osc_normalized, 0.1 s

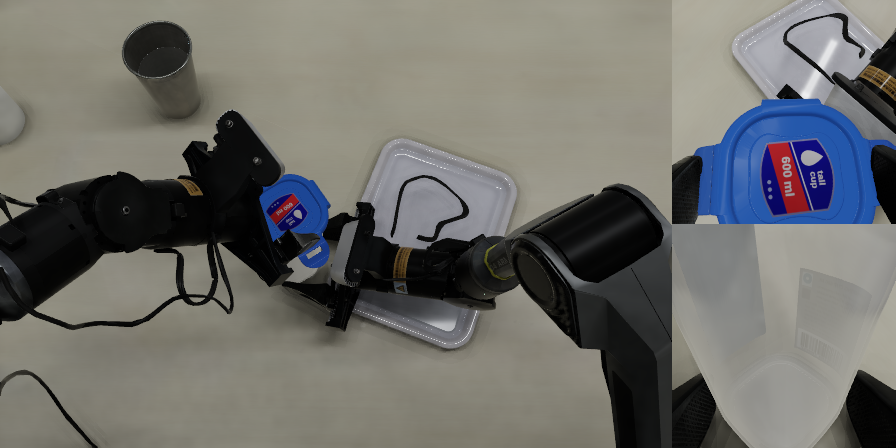R 281 43 21, 19 91 -38, 98 -22 -2, 69. L 287 57 182, 36 -53 -77, -81 -58 2, 87. Camera 46 -7 782, 35 1 -94, 3 -100 0

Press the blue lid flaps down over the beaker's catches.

[0.000, 0.000, 0.000, 0.000, 0.000, 0.000, -0.16, 0.000, 0.000, 0.000, 0.000, 0.000, 0.000, -0.66]
